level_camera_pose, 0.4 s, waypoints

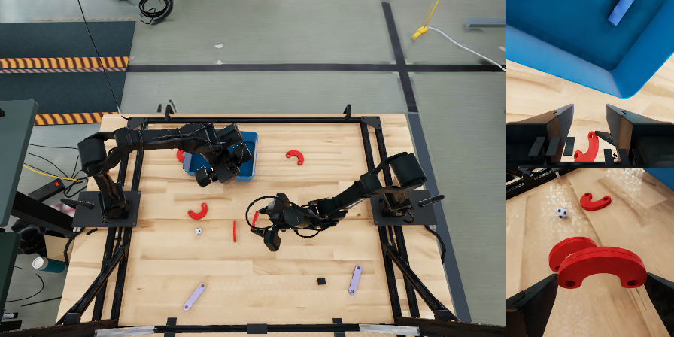R 24 981 240, -85 52 10, 27 27 92, 71. L -63 941 386, 36 92 -14, 86 -26 45, 36. Camera 1036, 1 92 40, 100 -1 0
R506745310415552510527527592071 L484735347536592486586474545036

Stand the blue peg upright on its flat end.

R506746308414551507519519596031 L485736352528596491591477533035
